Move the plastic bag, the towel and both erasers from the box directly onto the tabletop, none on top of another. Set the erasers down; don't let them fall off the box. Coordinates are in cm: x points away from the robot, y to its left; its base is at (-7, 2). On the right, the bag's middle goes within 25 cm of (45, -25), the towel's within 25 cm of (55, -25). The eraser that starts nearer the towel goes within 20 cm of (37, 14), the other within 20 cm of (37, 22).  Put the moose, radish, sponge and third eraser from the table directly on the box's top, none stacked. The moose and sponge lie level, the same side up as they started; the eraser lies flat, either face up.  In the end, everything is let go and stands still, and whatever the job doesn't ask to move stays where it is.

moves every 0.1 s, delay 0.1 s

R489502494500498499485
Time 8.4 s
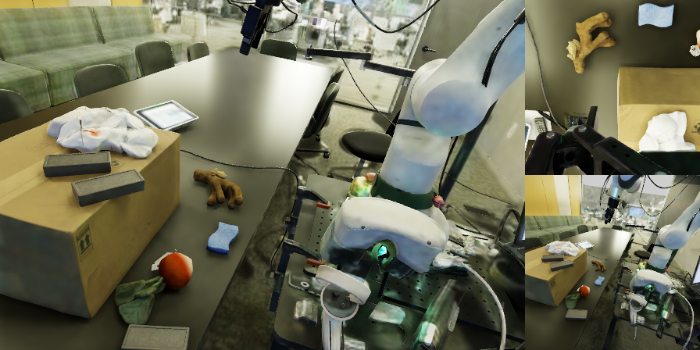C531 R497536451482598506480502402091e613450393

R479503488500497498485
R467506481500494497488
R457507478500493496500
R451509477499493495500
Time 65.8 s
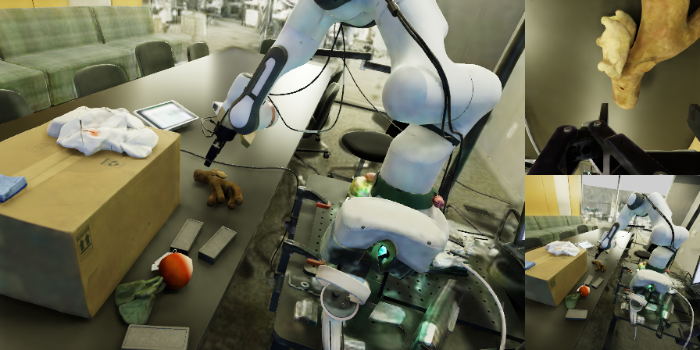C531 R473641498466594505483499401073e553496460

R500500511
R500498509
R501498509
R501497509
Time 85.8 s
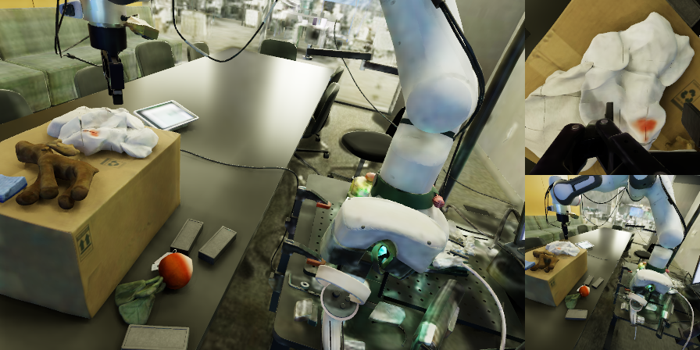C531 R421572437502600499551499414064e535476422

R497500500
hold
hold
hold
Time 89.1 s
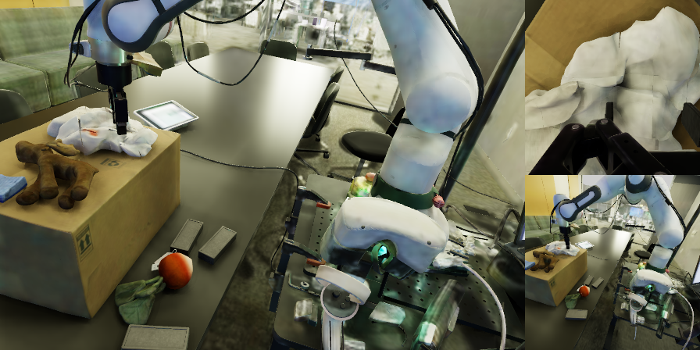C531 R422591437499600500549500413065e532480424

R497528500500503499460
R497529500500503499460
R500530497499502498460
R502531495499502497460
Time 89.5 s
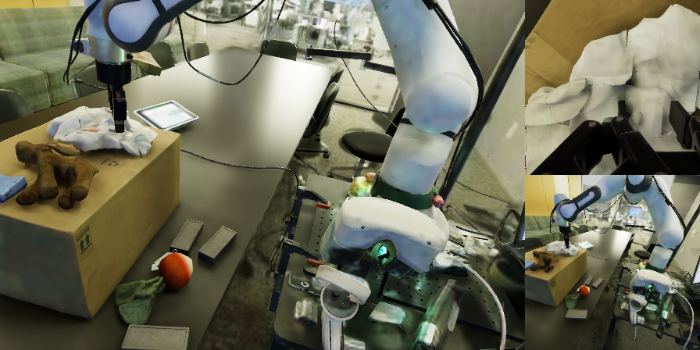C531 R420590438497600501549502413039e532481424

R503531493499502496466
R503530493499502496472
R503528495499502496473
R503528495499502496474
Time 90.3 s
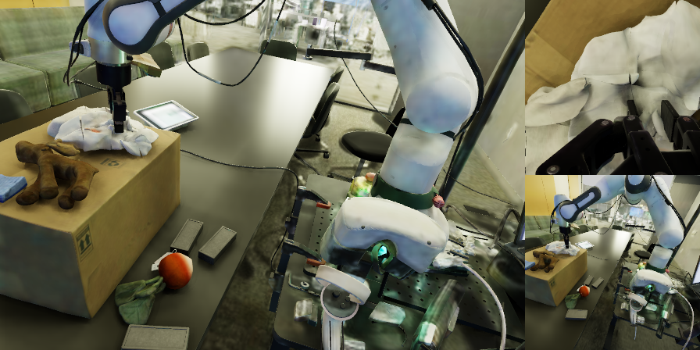C531 R420591438497600501549502413027e532481424

R503527495499502496490
R503527495499502496490
R503527495499502496490
R503527495499502496490
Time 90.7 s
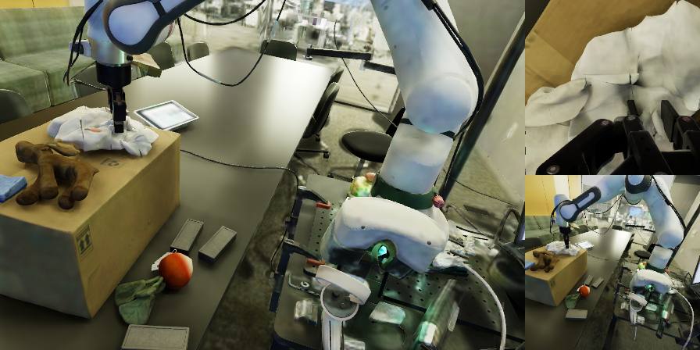C531 R420591438497600501549502413026e532481424

R503527495499502496490
R503527495499502496490
R503527495499502496490
R503527495499502496490
R503527495499502496490
R503527495499502496490
R503527495499502496490
R503527495499502496490
R503527495499502496490
R503527495499502496490
R505514492499502496490
R507502490499502496490
R511479488499505496490
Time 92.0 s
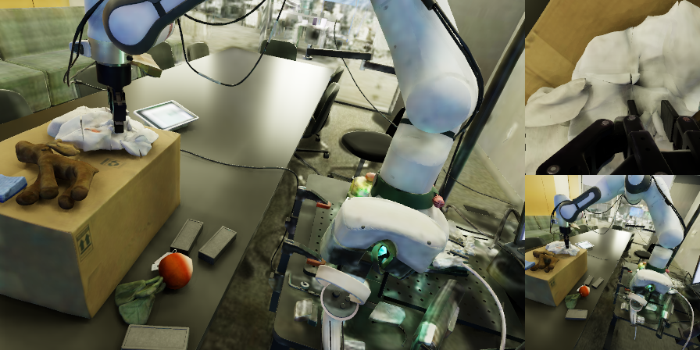C531 R420591438497600501549502413026e532480424

R514457485499507496490
R524441489499515497490
R532432494499521497490
R546441502499525497490
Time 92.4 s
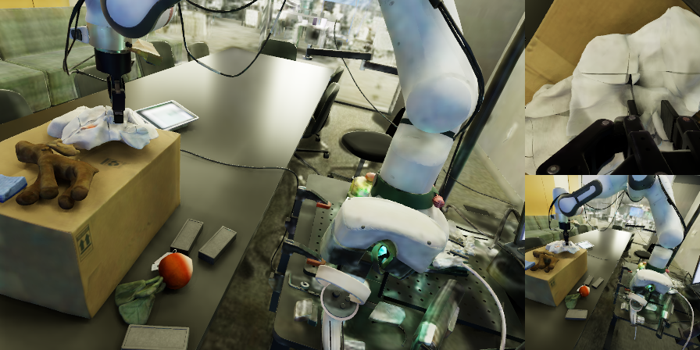C531 R422581436498600501543502409026e536476422

R556452508499527497490
R561468512499526497490
R561479512499525498490
R554486509499522498490
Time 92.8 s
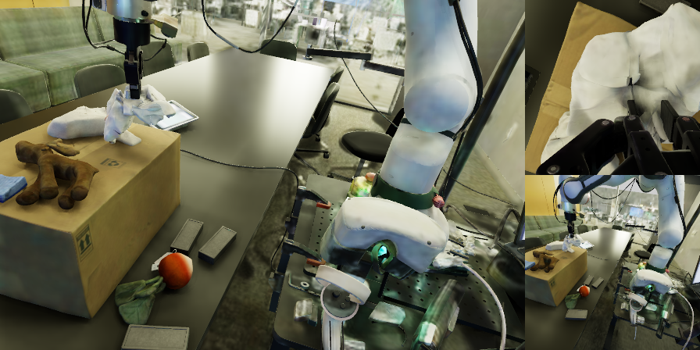C531 R435566439499600501520501402026e547464417

R550490507499521499490
R548491507498522500490
R543493507498520501490
R544494509499521501490
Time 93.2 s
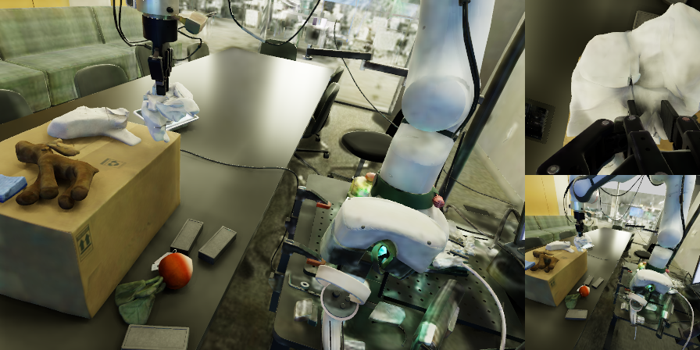C531 R450564443501600501501501400026e557457413

R545495509499521501490
R542496507499520502490
R542498508499520502490
R543499509499521502490
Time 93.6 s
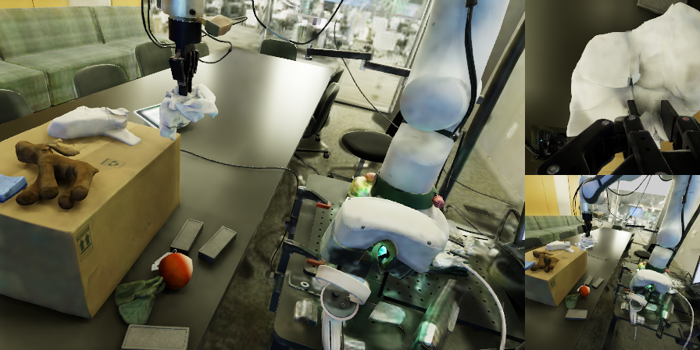C531 R463564448501600501483501401026e565453409

R540500508499520502490
R541503509499517502490
R541505510499515502490
R542506511499514502490
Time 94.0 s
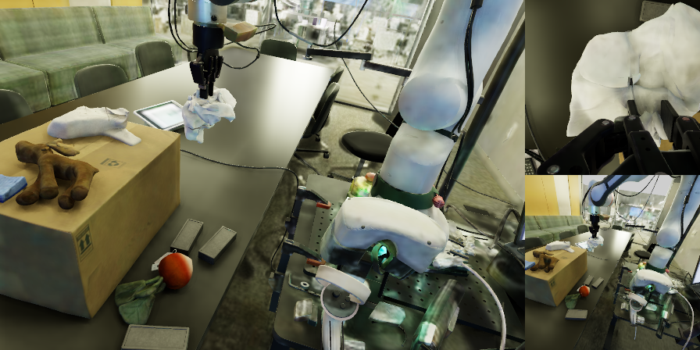C531 R476566452502600501467502405026e572450406

R531504507499511502490
R530506508499508502490
R530509508499506502490
R534512511498504502490
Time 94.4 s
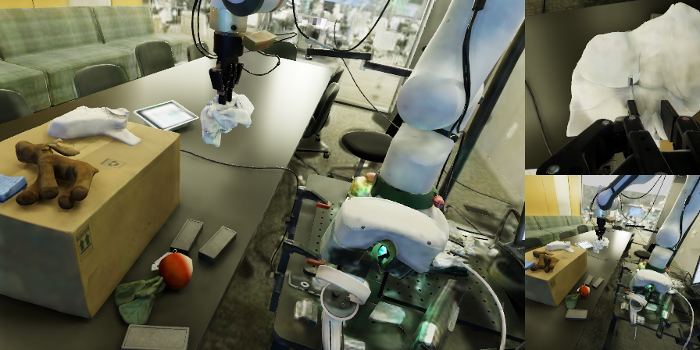C531 R487569456502600502459502409026e577449403

R526509509498502502490
R525512510498501502490
R525516511499501503490
R527521513
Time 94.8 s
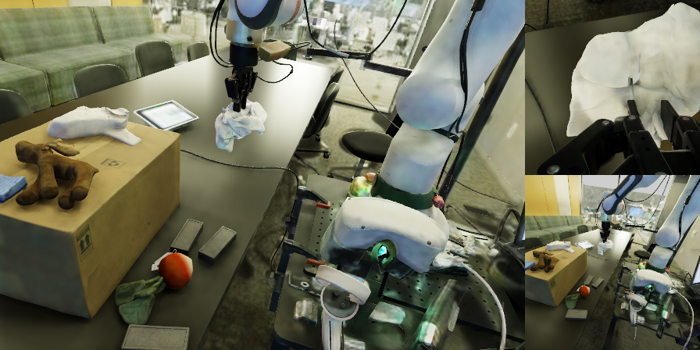C531 R497574459502600501457502410026e580448402

R521516511
R519520511
R515524513
R516532515
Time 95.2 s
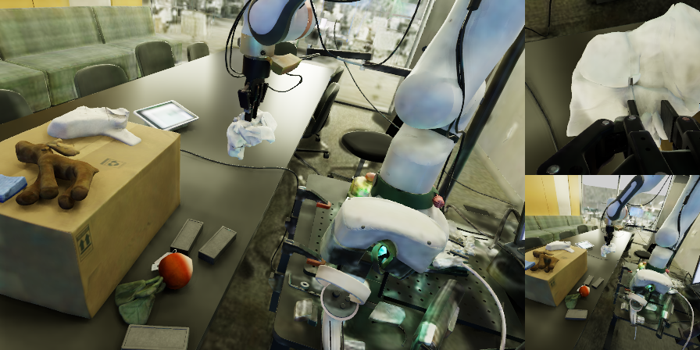C531 R505581462501600502456502410026e580448403

R511527513
R506533514
R501538515
R499544517
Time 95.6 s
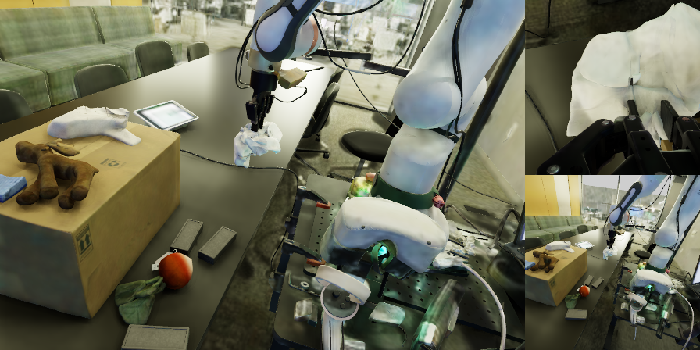C531 R510590464500600501456501410026e578449407

R498537516
R493539515
R487541516
R482545517
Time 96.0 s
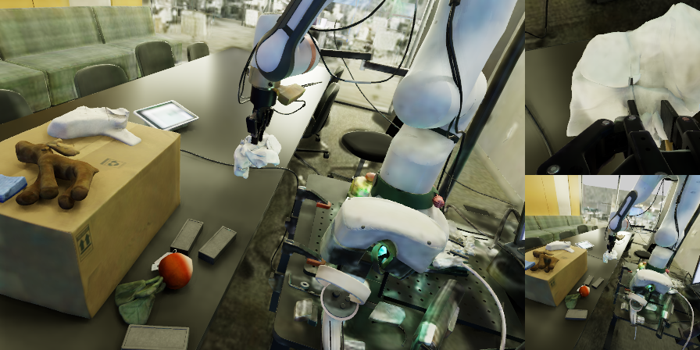C531 R511601466499600501456500410026e571452415

R483537516
R479540515
R474541514
R469545514
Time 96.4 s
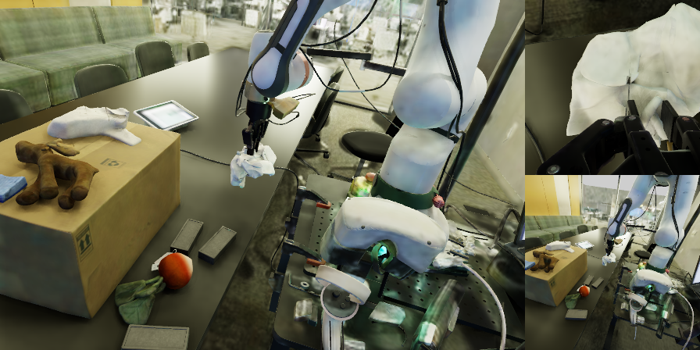C531 R509611468499600500458500409026e563457423

R472538512
R470540511
R467541511
R464544511
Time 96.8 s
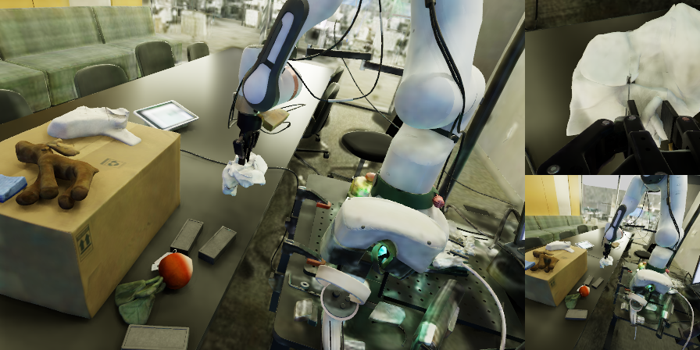C531 R503621468499600500458499409026e555464429

R470536510
R470538510
R469540510
R471536511
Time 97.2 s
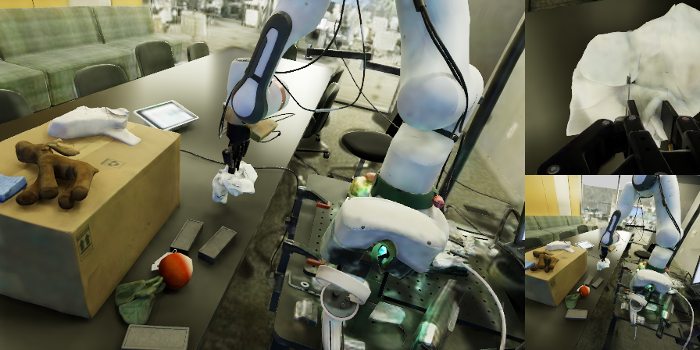C531 R496631468499600499458499409026e547471433

R473541510
R479545508
R486542506500501497490
R489540508
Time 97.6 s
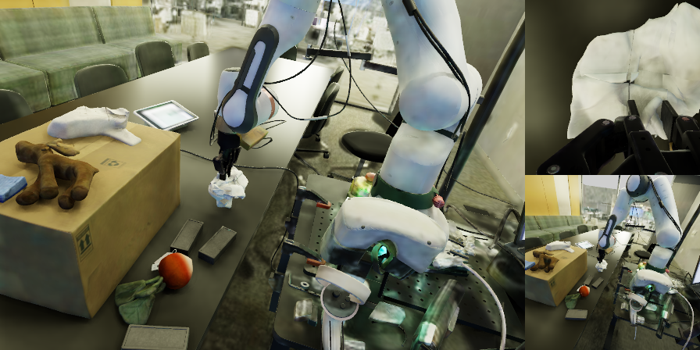C531 R489638468498600499458498409025e541478436

R494540508501502497490
R497538507501502497490
R499538506501502497490
R502539504500502497490
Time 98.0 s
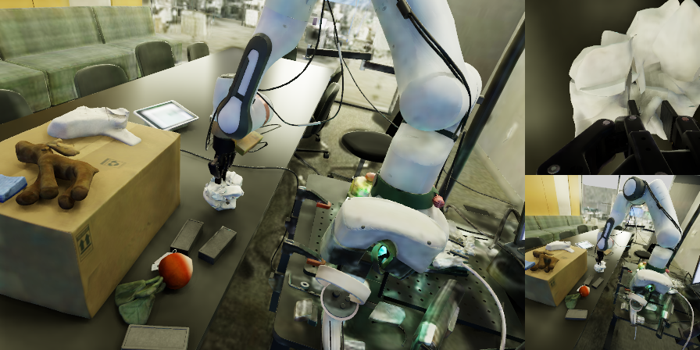C531 R486642469497600500458499409025e538483437

R505541503500502497490
R506542502500502496490
R508544500500502496490
R510546500500502495490
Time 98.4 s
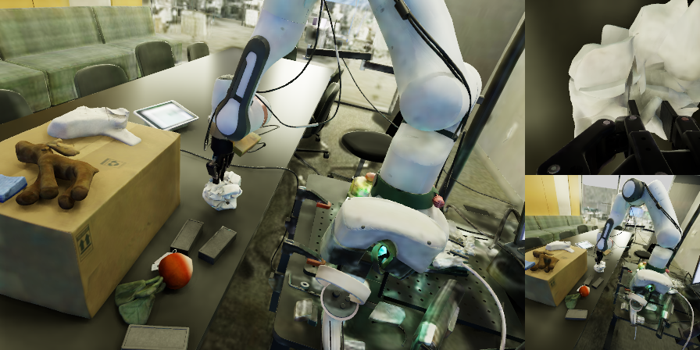C531 R485643470496600500458499409025e538484438

R510549499500502495490
R510550499500501495490
R510550499499501496490
R511549499499501496490
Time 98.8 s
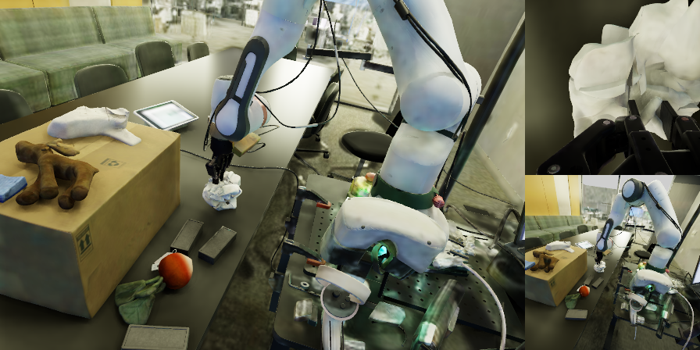C531 R484643470496600501458499409025e537484438

R511549499499501496490
R511549499499501496490
R511549499499501496490
R511549499499501496490
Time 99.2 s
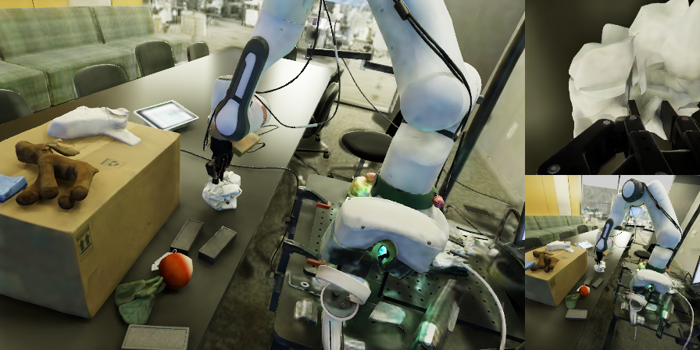C531 R484643470496600501458499409025e537484438

R511549499499501496490
R511549499499501496490
R511549499499501496490
R512549499499501496490
R512549499499501496490
R512549499499501496490
R512549498499501495490
R512549498499501495490
R512549498499501495490
R512549498499501495490
R512549498499501495490
R512534498499501495540
R512519498499501495540
R512510498499501495540
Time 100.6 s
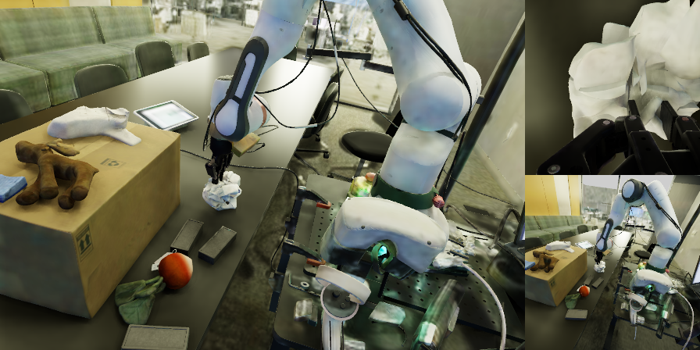C531 R484644470496600500458499409029e537485438

R510496500500501496540
R504478504501501497534
R502464505501501498525
R503445501500500497516
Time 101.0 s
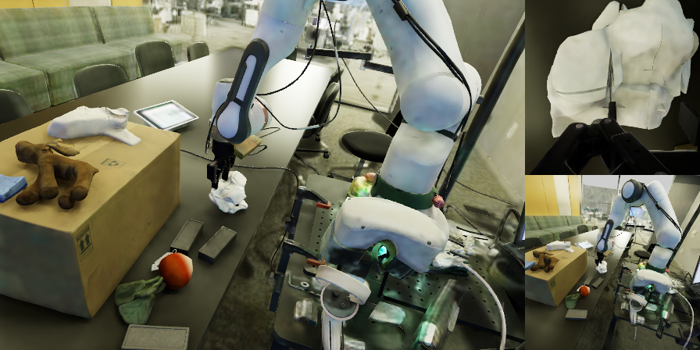C531 R486644469497600500458499409064e538484437

R504431496500499497508
R502430476500497497500
R501434457499494497500
R501454446499494497500
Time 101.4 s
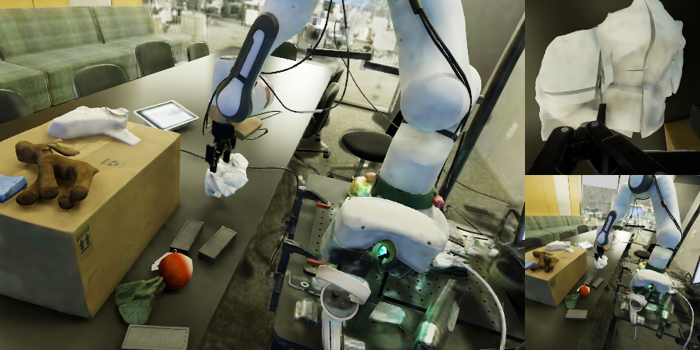C531 R485627468497600501459500409076e544473431

R501471443499494497500
R501484445500496497500
R502492461500498497500
R499495464500499497500
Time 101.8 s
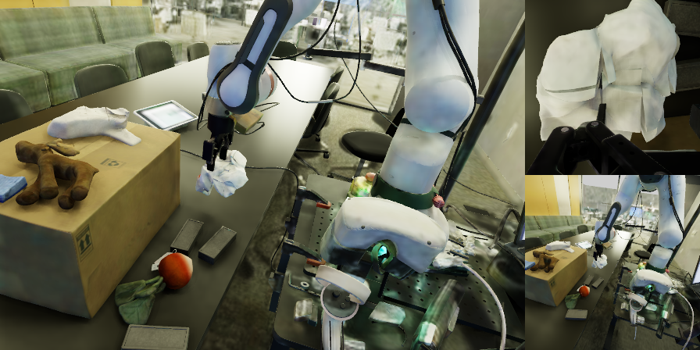C531 R484619451498600500467499406076e549464422

R496497464500498498500
R494498459501498499500
R494498467
R493500465501499499500
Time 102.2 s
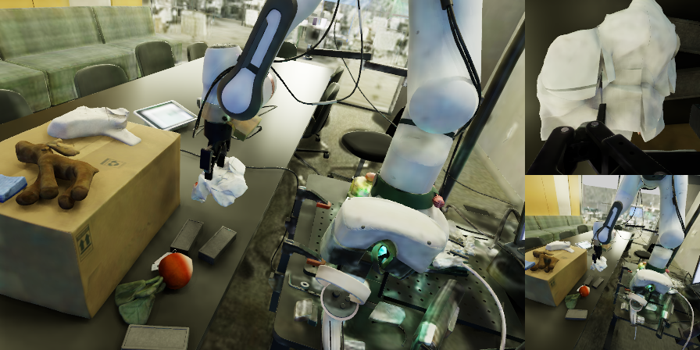C531 R484619440500600499471499404076e548463418

R493501463501498499500
R491502459501497500500
R492502467
R492504465501499500500
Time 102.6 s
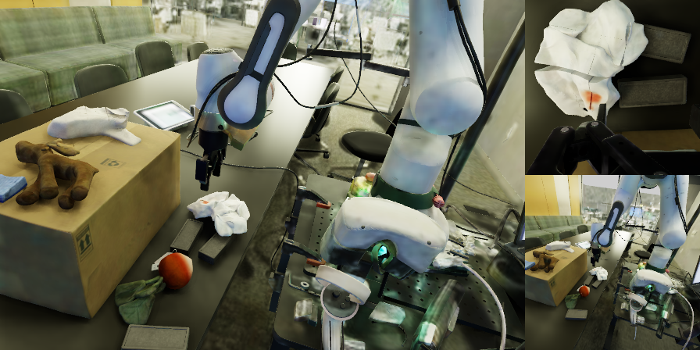C531 R483620428500600499475499403076e547463413

R492505464501498500500
R490508459501498500500
R491507467
R490510466501499500500
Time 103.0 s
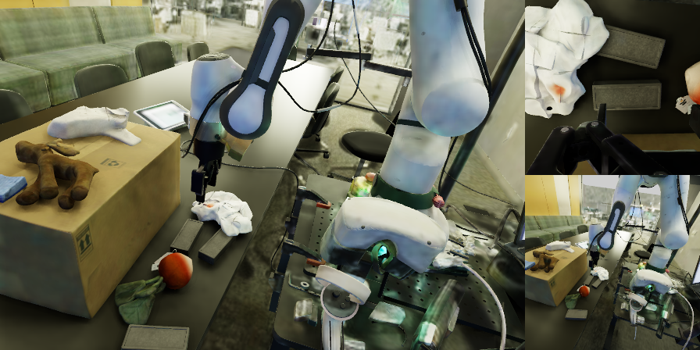C531 R482621416500600499479499402076e545463409

R489513465501498499500
R489516460501497499500
R489514468
R487516468501499500500
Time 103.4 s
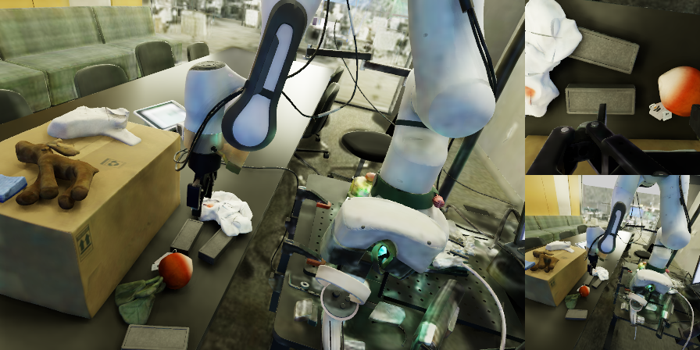C531 R481623405500600499483499401076e543464405

R485517467501498500500
R483519462501498500500
R484517470
R484518469502499500500
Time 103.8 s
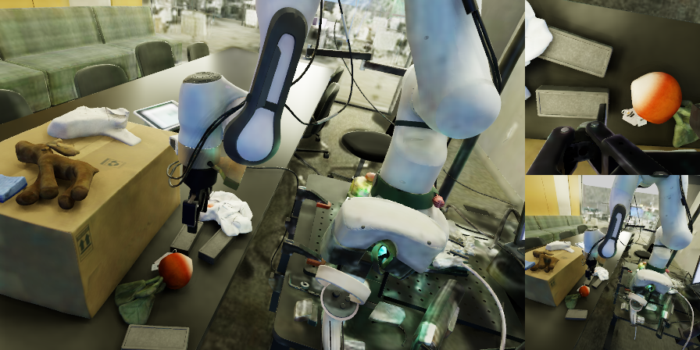C531 R480626393500600499487499401076e540466401

R483519467502498500500
R483521463502497500500
R484519470
R483520470502498500500
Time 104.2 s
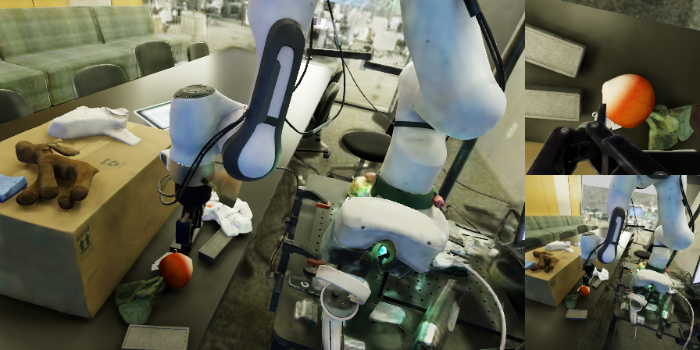C531 R479629382500600498492498400076e537469396

R483522468502498500500
R482523464502498500500
R484520472
R483522470502499500500
